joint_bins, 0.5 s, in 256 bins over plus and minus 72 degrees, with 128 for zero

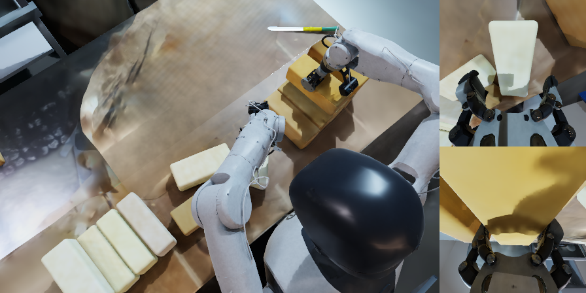R joints 69 -35 -79 -88 -149 -1 -59, 443 -464 177, 17 2 -98, -10 99 0, 106. L joints -33 -107 34 -69 -53 21 -51, 395 -145 129, 13 -11 -99, -70 -72 -1, 120. Camera 158 218 1257, 26 -21 -94, -62 -78 0

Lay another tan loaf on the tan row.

126 129 127 127 127 127 132 139 135 126 131 130 130 128 132 255
